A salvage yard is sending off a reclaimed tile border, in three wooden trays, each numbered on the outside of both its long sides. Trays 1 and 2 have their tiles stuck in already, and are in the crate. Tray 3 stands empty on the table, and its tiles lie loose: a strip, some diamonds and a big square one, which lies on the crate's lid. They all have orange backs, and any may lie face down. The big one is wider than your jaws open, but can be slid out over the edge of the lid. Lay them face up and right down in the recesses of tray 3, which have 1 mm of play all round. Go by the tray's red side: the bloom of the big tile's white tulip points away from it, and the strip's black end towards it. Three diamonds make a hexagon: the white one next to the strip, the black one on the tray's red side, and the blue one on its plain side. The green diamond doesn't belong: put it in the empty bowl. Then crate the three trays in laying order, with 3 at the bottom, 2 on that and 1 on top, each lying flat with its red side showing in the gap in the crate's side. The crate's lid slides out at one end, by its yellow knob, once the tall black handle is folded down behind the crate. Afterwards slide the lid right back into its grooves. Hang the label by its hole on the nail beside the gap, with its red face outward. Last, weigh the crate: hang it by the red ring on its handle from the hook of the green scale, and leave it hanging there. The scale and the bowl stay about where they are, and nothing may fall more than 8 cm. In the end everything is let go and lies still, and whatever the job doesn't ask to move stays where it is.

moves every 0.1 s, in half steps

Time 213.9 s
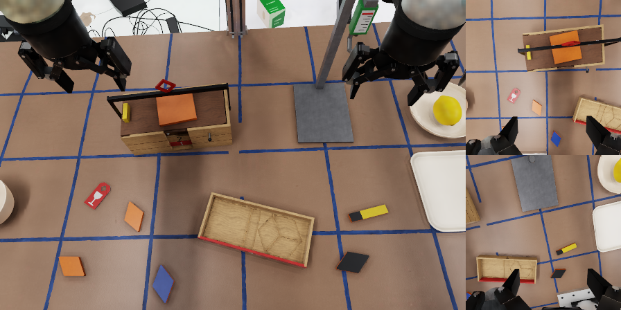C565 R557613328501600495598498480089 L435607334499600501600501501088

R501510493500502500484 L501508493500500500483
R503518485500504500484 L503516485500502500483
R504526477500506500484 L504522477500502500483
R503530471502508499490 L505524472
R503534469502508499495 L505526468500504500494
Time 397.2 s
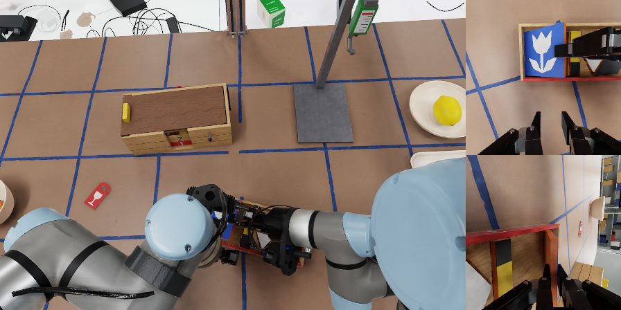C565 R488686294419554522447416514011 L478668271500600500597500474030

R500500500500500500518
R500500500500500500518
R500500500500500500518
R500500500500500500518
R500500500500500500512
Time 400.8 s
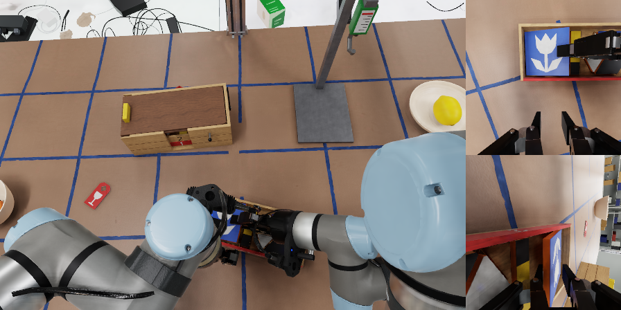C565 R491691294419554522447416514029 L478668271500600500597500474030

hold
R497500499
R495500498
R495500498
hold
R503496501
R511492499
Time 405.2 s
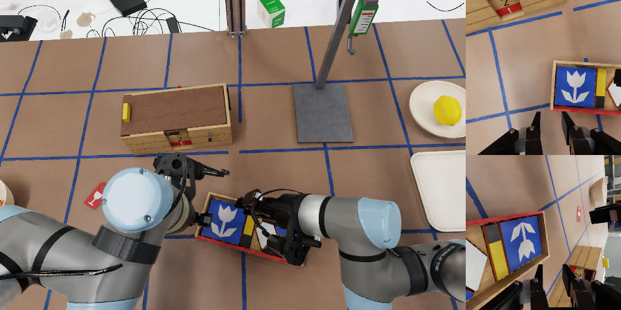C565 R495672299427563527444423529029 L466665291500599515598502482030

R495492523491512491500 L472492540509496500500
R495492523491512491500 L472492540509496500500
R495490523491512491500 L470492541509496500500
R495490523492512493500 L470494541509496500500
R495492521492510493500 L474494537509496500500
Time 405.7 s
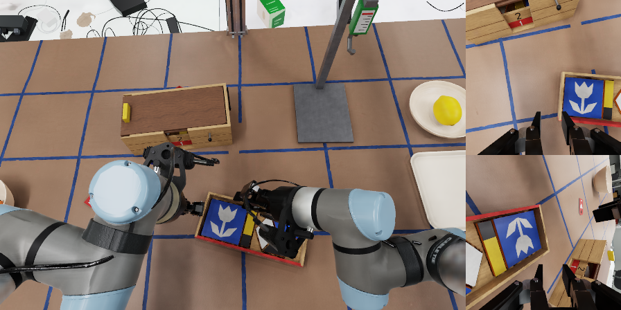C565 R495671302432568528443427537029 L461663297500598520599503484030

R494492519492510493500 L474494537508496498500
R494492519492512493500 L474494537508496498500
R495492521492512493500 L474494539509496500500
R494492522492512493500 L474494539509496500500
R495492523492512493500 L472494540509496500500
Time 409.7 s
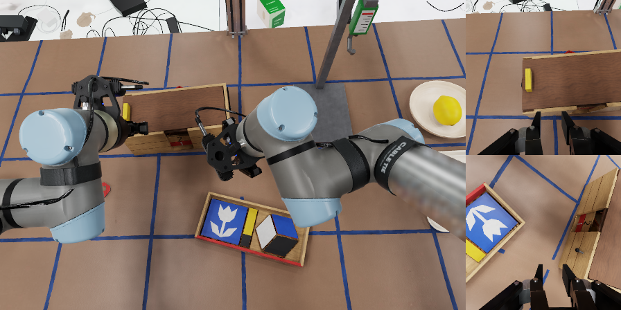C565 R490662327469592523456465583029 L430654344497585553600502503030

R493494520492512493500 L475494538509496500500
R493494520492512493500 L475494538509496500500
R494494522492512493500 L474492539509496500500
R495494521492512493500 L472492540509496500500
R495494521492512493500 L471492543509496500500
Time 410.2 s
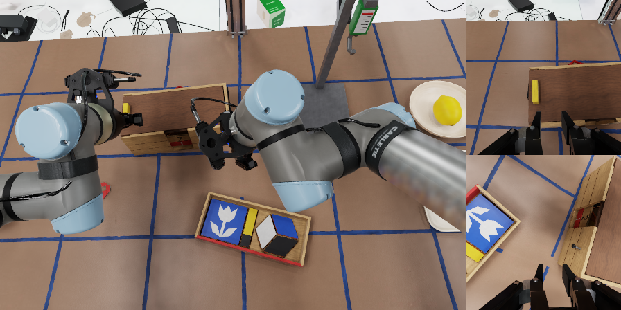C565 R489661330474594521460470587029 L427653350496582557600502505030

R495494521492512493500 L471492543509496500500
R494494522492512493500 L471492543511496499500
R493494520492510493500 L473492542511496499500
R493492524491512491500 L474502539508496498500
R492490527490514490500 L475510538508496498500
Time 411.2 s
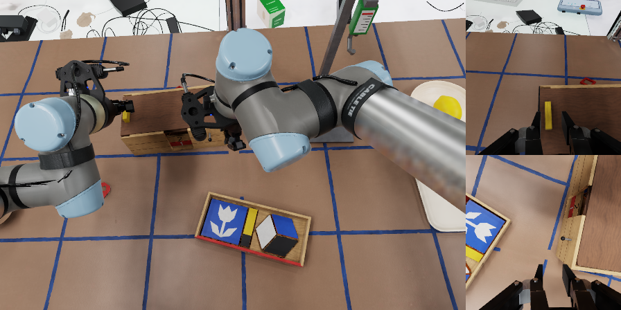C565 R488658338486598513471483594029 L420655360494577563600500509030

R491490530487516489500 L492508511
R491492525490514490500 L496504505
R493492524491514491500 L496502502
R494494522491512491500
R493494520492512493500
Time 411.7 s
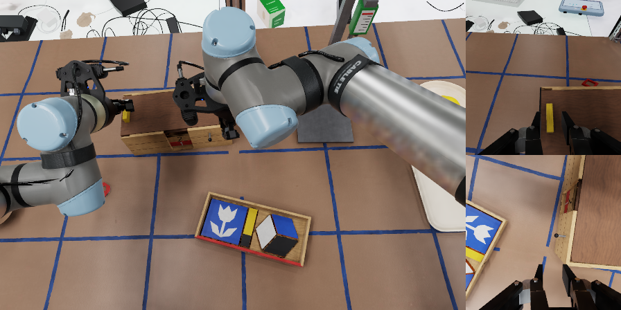C565 R487656342491599508478490597029 L419656361494577564600500510030

R494494519492512493500
R493494517493510492500
R495496516494510494500
R495498512495506496500
R494498510495506496500
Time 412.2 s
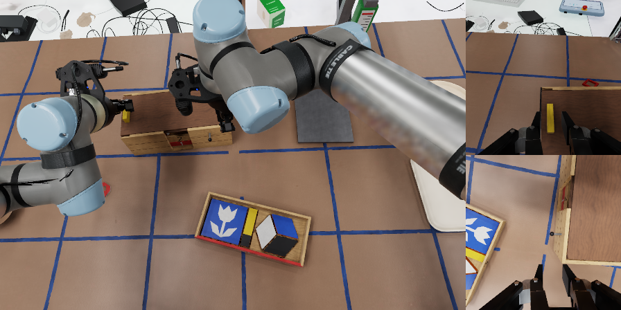C565 R487655345495600505483494598029 L419656361493577564599500510030

R496498509495506496500
R496498509495506496500
R496498509495506496500
R496498509496504497500
R496500509496504497500
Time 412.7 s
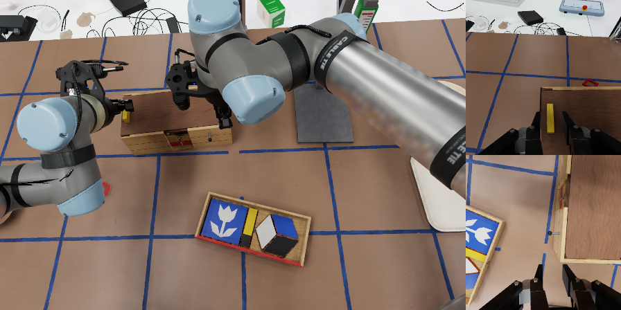C565 R486655346497600503486497599029 L419656361493577564599500510030

R495500507
R496500509498504496500
R496500509498504496500
R496500509498506496500
R495500507496506497500
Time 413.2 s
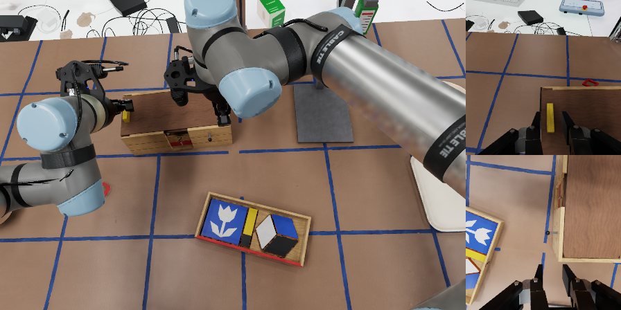C565 R486654347498600502487498599029 L419656361493577563599500510030

R495498507496504497500
R495498507496504497500
R497498506496504497500
R497500506
R497502504
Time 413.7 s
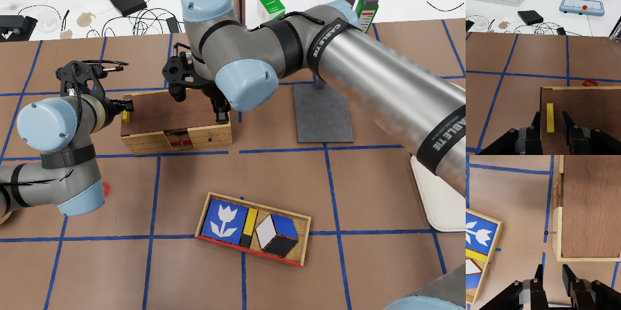C565 R486654348499600500490500599029 L419656361494577563599500510030

R497502504
hold
hold
hold
hold
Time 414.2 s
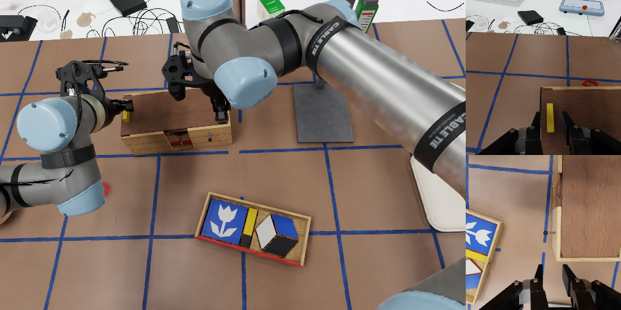C565 R486654349500600500490500600029 L419656361494577563599500510030

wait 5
L499510507500500500494
L500520513500500500494
L499532519500500500494
L499538523
L498536522
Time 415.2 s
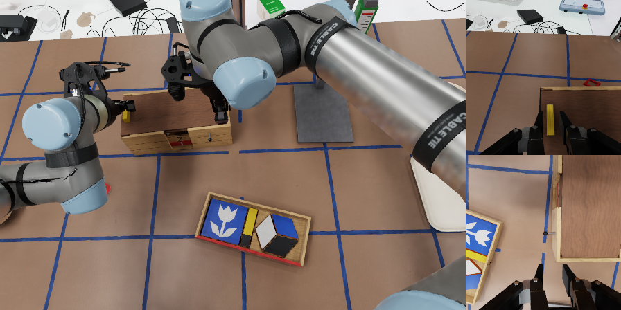C565 R485654349500600500490500600029 L419659363494577563600500510024

L499538519
L499542514
L498538513
L499540510
L498542505
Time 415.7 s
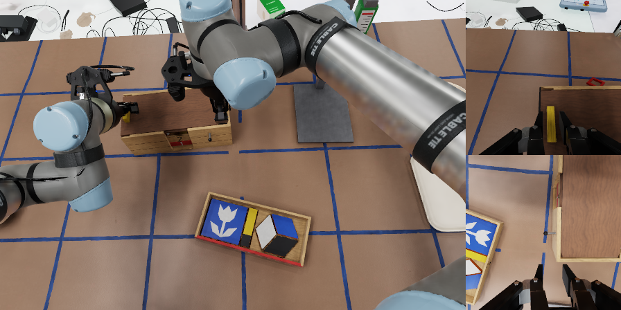C565 R485654349500600500490500600029 L418665365494577564600500510024

R489502501 L499532503500500500493
R477506504 L500524500500500500493
R466508505 L500516500500500500493
R457512505 L500510500
R453516505 L500506500
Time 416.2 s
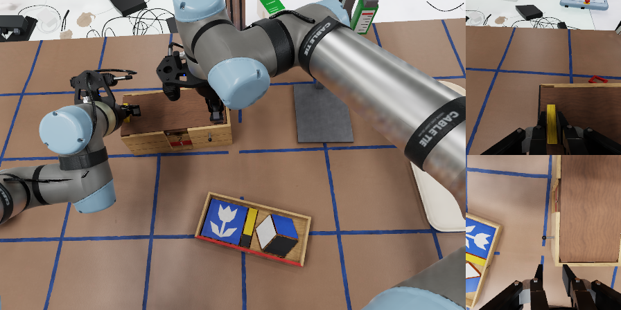C565 R482655349499600500490500600029 L418668366494577564600500510017

R451516506 L500504500
R457514505
R457514505 L496502500
R457514505 L493502499
R455516506 L487500498
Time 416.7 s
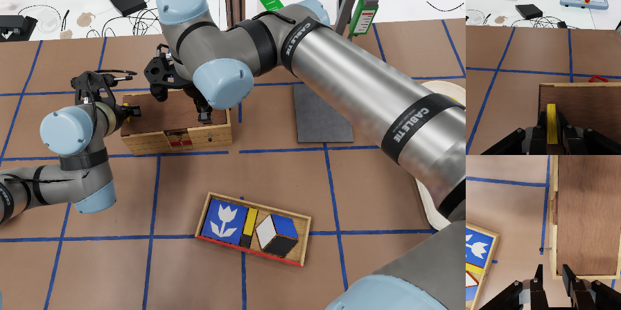C565 R476656350499600500490500600029 L418668366494577564600500510017

R453516505 L483500498
R451516506 L483500498
R451516506 L481498499
R457514505 L484496500
R457516505 L478496498
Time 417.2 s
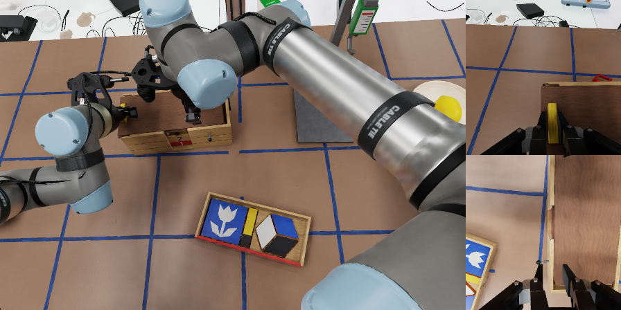C565 R469658351499600500490500600029 L416669365494577563600500510017

R457516505 L471494497
R455516506 L466496496
R453516505 L461494496
R453516505 L460496497
R451518506 L458494498
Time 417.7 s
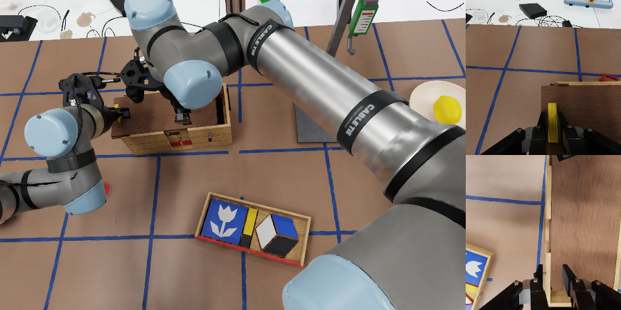C565 R463660352499600500490500600029 L411669365494577563600500510017

R453518505 L458494498
R457520505 L455494497
R462524505 L454496495
R467526502 L451496495
R470528503 L450496496
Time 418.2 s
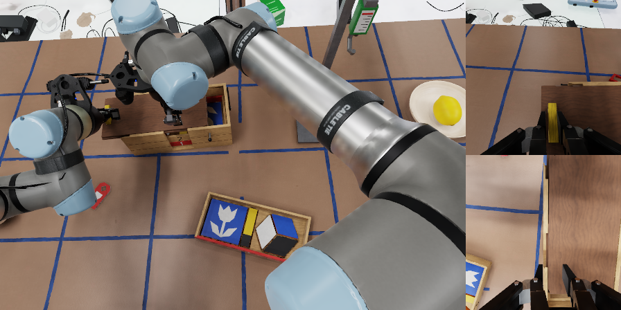C565 R457662353499600500490500600029 L405669364494577563600500510017

R471530502 L450496496
R472530504 L450494496
R477526504 L457494496
R483520502 L457496496
R489514501 L457496496
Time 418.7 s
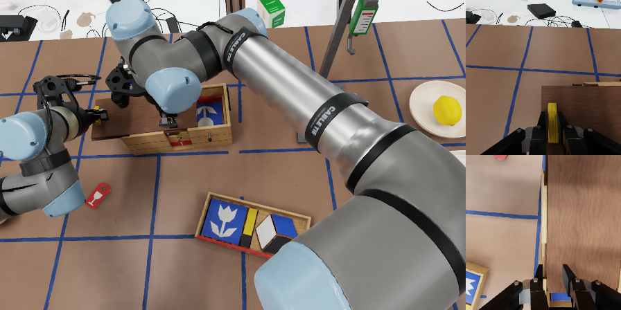C565 R453666353499600500490500600029 L398668364494577564600500510017

R494510501 L454496495
R496506500 L451496495
R497506499 L451496495
L454496495
L457496496
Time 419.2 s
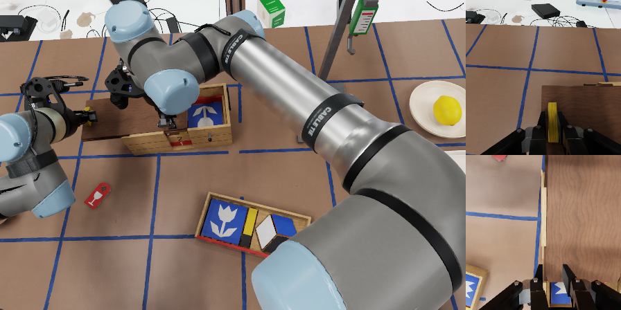C565 R452667353500600500490500600029 L391668363494577564600500510017

L461496496
L464496497
L466496496
L470496496
L473496496
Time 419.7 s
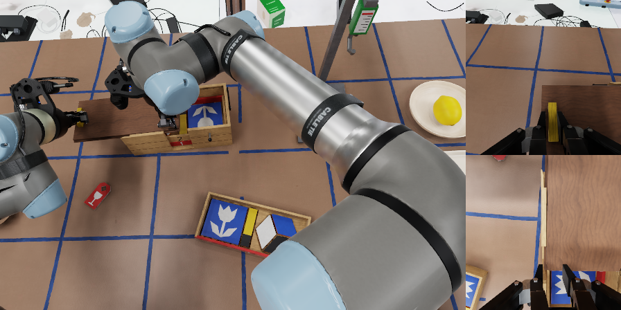C565 R452667353500600500490500600029 L386668362494577564600500510017

L476496497
L478496498
L480496497
L481496499
R499496503 L483496498
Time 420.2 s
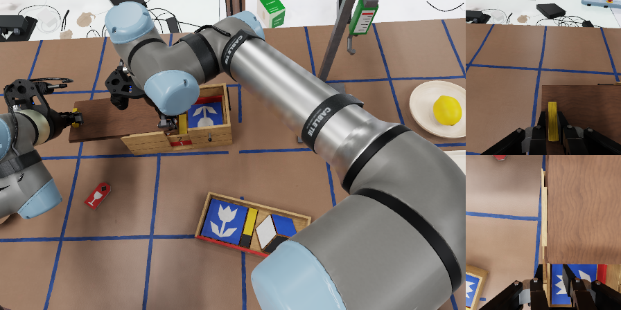C565 R452667353500600500490500600029 L383668362494577564600500510017

R499496503 L484496500
L486496499
L486496499
L488496500
L488496500
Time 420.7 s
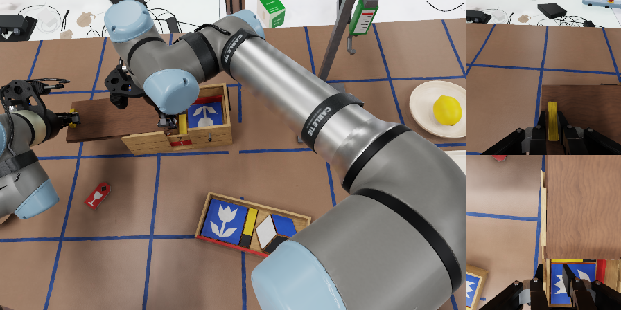C565 R452666353500600500490500600029 L381668362494577564600500510017

L488496500
L488496500
L488496500
L488496500
L488496500
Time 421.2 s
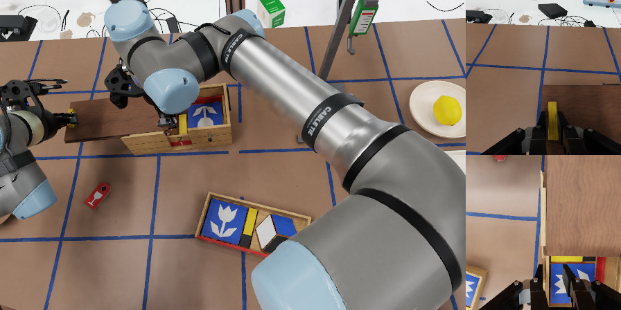C565 R452666353500600500490500600029 L380668362494577564600500510017

L488496500
L488496500
L488496500
L491496500
L493496499
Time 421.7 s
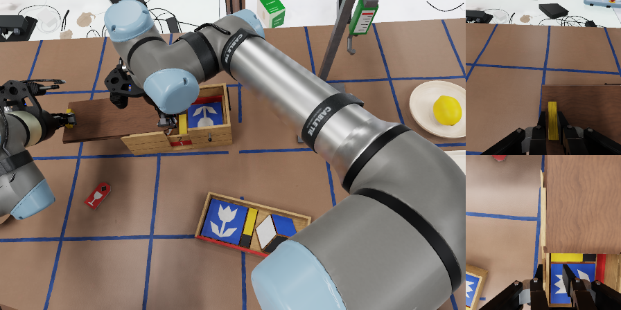C565 R452666353500600500490500600029 L379668361494577564600500510017

L494496501
L496496500
L496496502500500500482
L498496501500500500482
L500496500500500500482
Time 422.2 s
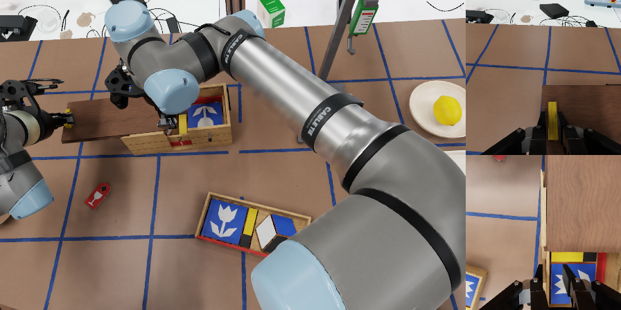C565 R452667353500600500490500600029 L378668362494577563600500510017

hold
L500498500500500500487
L500500500500500500487
L500500500500500500487
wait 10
R501512497
R500524496
R502536495
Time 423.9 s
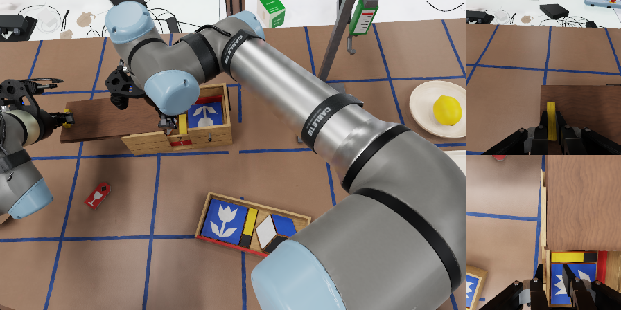C565 R452667353500600500490500600029 L378668362494577564600500510012

R501544493
R501548493
R499538494
R500536496
R498534496
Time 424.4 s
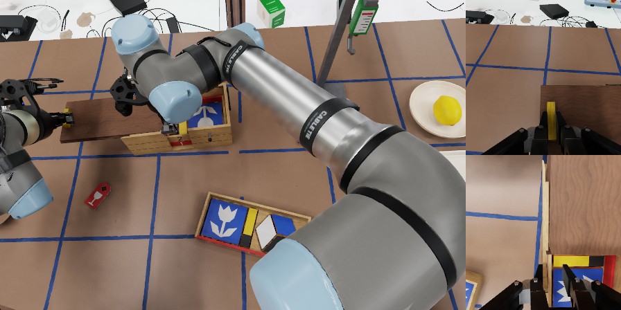C565 R453673353499600500490500600029 L378668362494577564600500510012

R498536496
R499536498
R499534498
R499532498
R499528498
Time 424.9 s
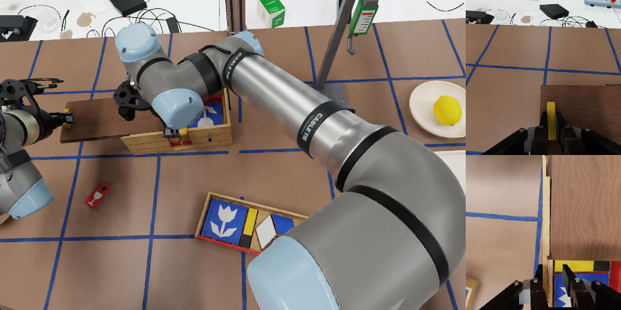C565 R452678353499600500490500600029 L378668362494577564600500510012

R499526498
R499524498
R499522498
R501518497
R501516497
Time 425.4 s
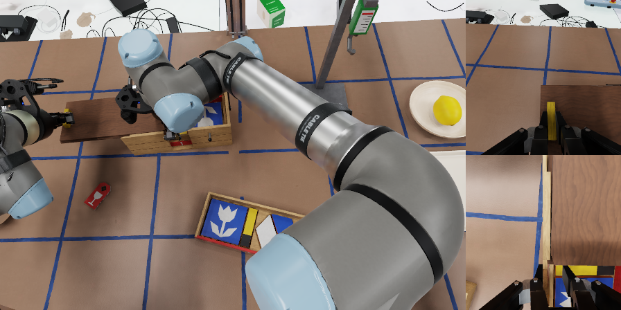C565 R452681353499600500490500600029 L378668362494577564600500510012

R501516497
R499516498
R499514498
R499514498
R499512498
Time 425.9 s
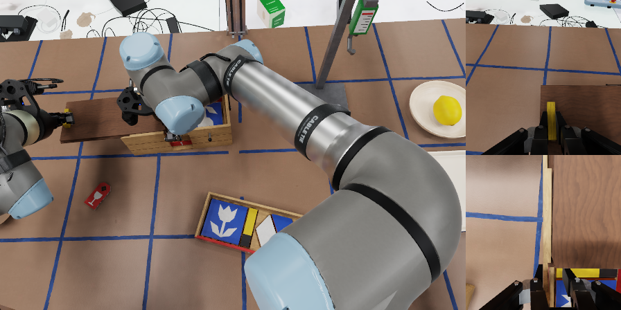C565 R452682352499600500490500600029 L378668362494577564600500510012

R499512498
R499512498
R499512498
R499512498
R499512498
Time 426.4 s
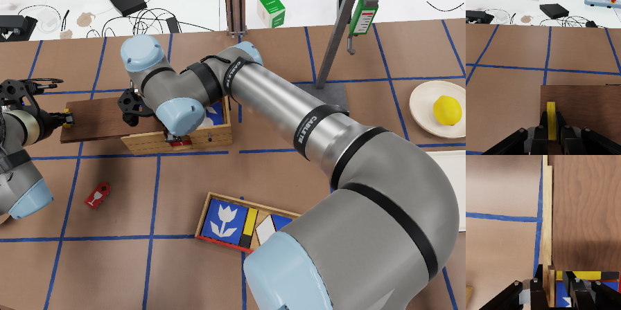C565 R452684353499600500490500600029 L378668362494577563600500510012

R501512497
R501510497
R501510497
R499510498
R499510498499500498472
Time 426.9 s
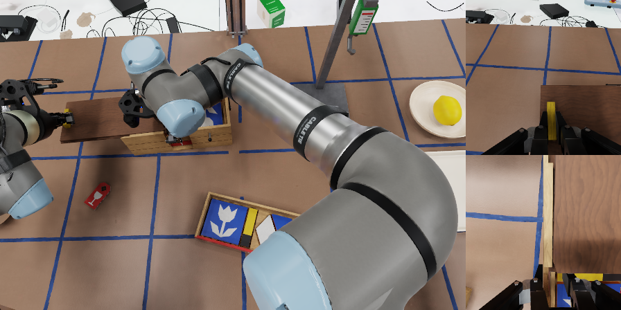C565 R452685352499600500490500600029 L378668361494577563600500510012

R499508498499500498472
R499506498499500498472
hold
R500502500500500500485
R500502500500500500494
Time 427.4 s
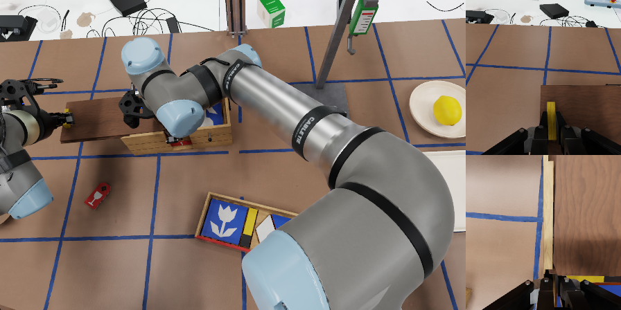C565 R452685352500600500490500600007 L378668361494577563600500510012

R500502500500500500494
R500502500500500500494
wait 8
L498498501
L496494500
L486494499
L474494498
L464494497
L457494496
L452496496
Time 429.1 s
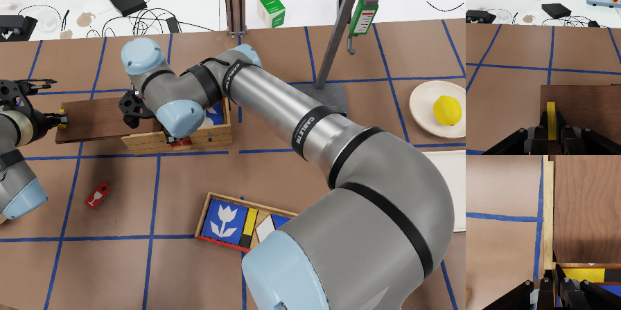C565 R452685352500600500490500600007 L374668361494577563600500510012

L451496497
L458496498
L458496498
L458498498
L455500497
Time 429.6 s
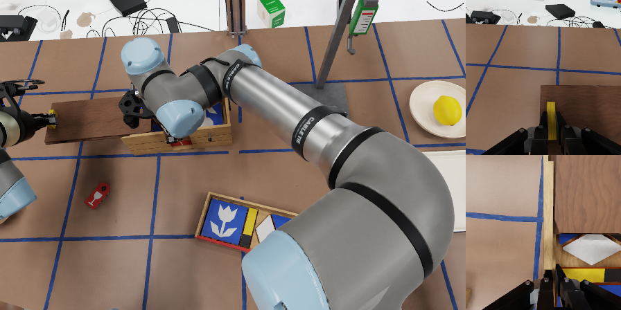C565 R452685352500600500490500600007 L368667361494577563600500510012

L454500495
L460500497
L460500497
L460500497
L460500497
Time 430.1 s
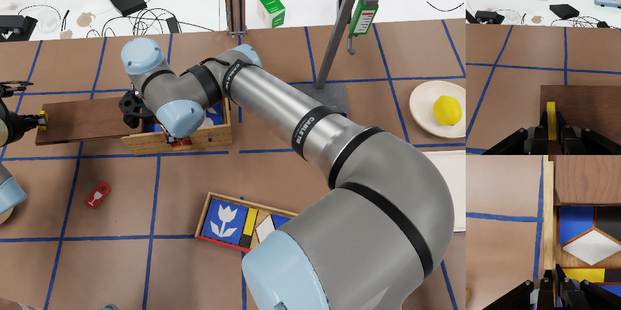C565 R452685352500600500490500600007 L362667360494577563600500510012

L461500496
L464500497
L467500498
L474500498
L476500497
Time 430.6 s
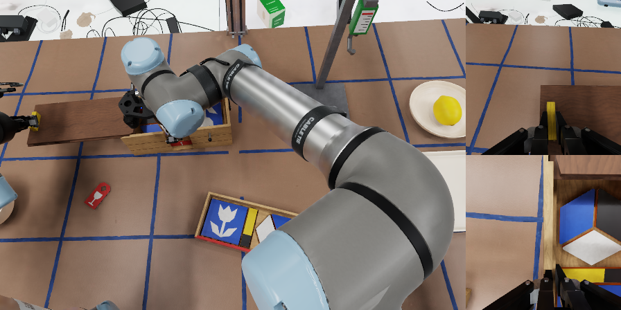C565 R452685352500600500490500600007 L356667359494577563600500510012

L478500498
L478500498
L478500498
L481500499
L481500499
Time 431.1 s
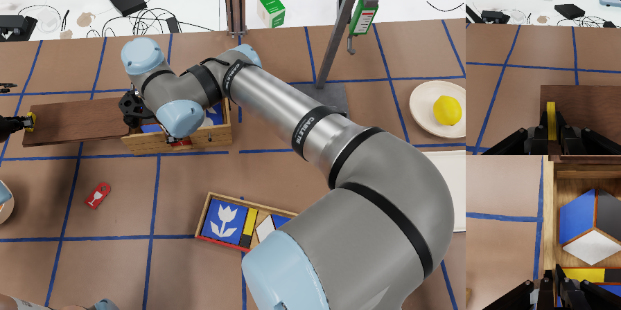C565 R452685352500600500490500600007 L353667359494577563600500510012

L484500500
L486502499
L488502500
L488502500
L488500500
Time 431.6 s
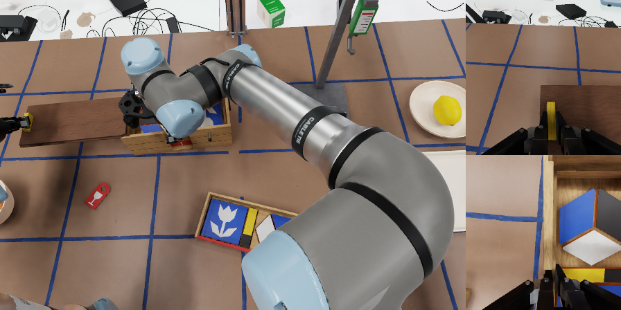C565 R452685352500600500490500600007 L351667359494577564600500510012

L491500500
L491500500
L493500499
L493502499
L493502499
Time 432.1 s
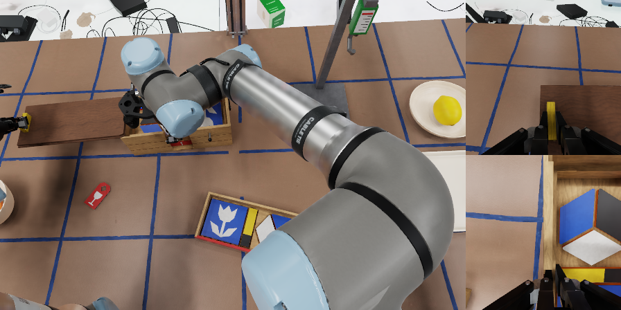C565 R452685352500600500490500600007 L350667359494577563600500510012

L491502500
L491502500
L490502499
L490502499
L493502499
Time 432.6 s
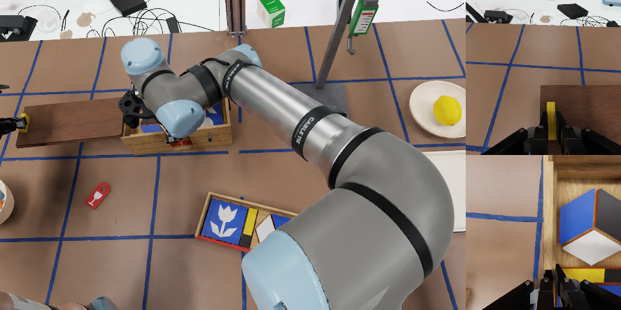C565 R452685352500600500490500600007 L349668359494577563600500510012

L493500499
L496500500
hold
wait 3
R500490500
R500478500
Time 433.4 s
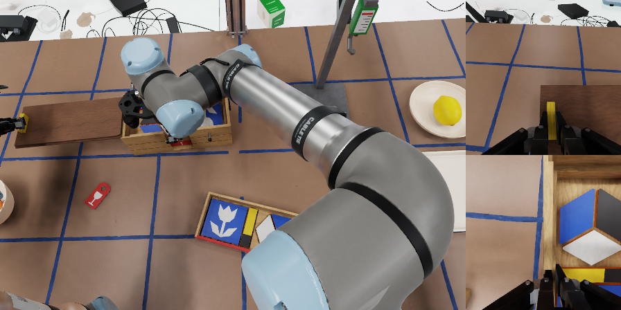C565 R452685352500600500490500600007 L348668359494577563600500510012

R500466500
R500460500
R500450500
R498444501
R498442501
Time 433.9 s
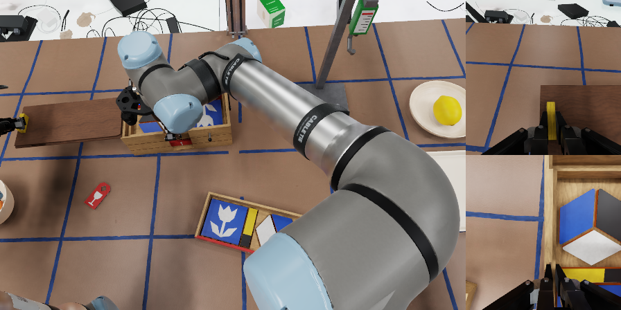C565 R453681352501600499490501600007 L348668359494577563600500510012

R499440503
R499440503
R499440503
R499440503
R498450501
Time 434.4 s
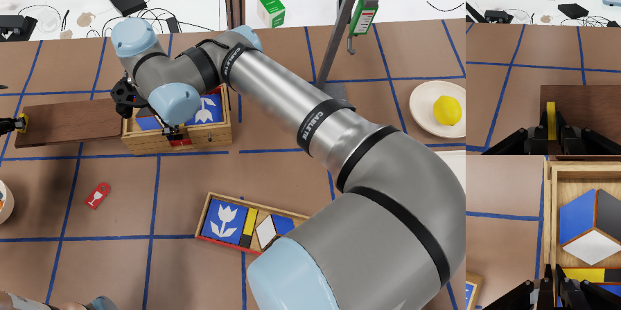C565 R453674352501600499490501600007 L348668359494577563600500510012

R499450498
R502450495503504501494
R503448494
R502444492503506501494
R502446492501506502494
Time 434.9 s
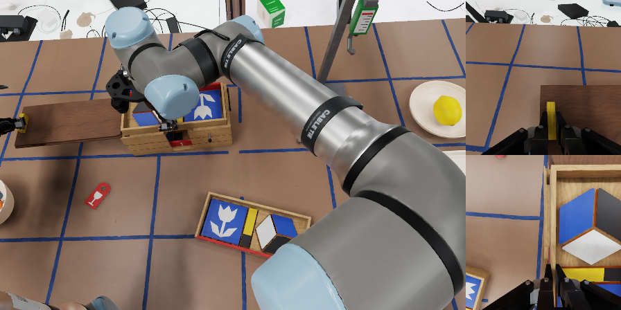C565 R453668351501600499492501600007 L348668359494577563600500510012

R507456483501514502494
R511466474501520502494
R513476466501526502494
R516484459500530500494
R514488467501524502494
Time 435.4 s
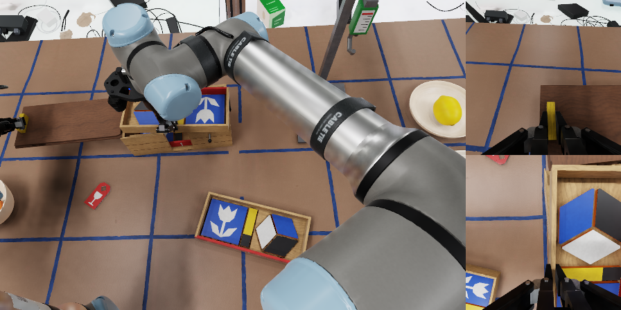C565 R454664347500600499502501600007 L348668359494577563600500510012

R519490467501524502494
R521490468501524502494
R525490466501526502494
R527492462500528500494
R528492464500526500494
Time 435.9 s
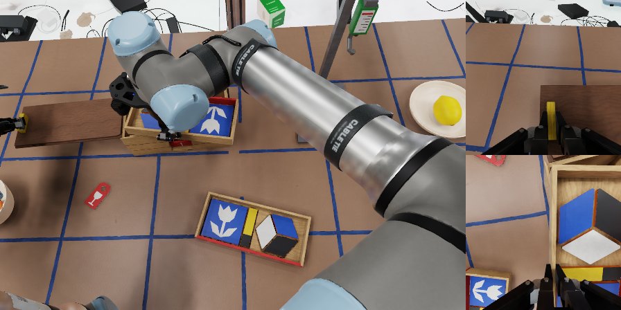C565 R457664342500600499515501599007 L348668359494577563600500510012

R532492467502526499494
R533492468503524501494
R536492469503524501494
R538492470501524502494
R541492471501524502494
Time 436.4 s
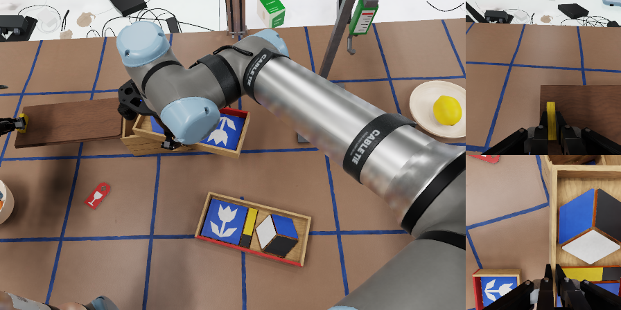C565 R462664337500600499528500596007 L348668359494577563600500510012

R539492472501524502494
R540492473501522502494
R541492475501522502494
R543492474500520500494
R544494476500520500494
